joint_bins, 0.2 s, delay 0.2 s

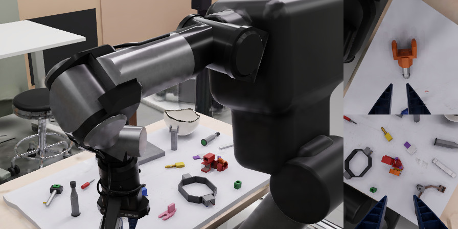R joints 13 -82 -10 -138 98 -66 106, 257 -257 224, 20 33 -92, 43 -88 -22, 39. L joints -10 85 -54 -128 48 45 -90, 185 294 56, 7 -13 -99, 83 56 -2, 19. Camera -554 884 768, 65 -65 -40, -71 -70 0

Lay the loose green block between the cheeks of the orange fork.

128 128 128 128 128 128 128 95 128 127 129 128 129 129 129 47
